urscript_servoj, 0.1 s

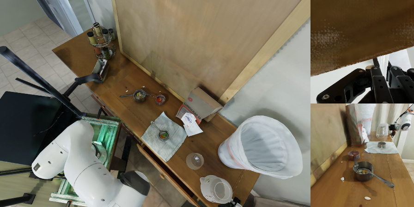R joints -28 71 4 -59 90 96 -114, 800 -97 63, 51 86 0, -83 49 28, 12. Camera 381 -52 909, -6 45 -89, 99 15 1
servoj([-0.4892, 1.2426, 0.0696, -1.0237, 1.5707, 1.6741, -1.9843])
rq_move(221)

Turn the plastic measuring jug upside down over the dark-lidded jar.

servoj([-0.4922, 1.2386, 0.0717, -1.0350, 1.5675, 1.6735, -1.9915])
rq_move(175)
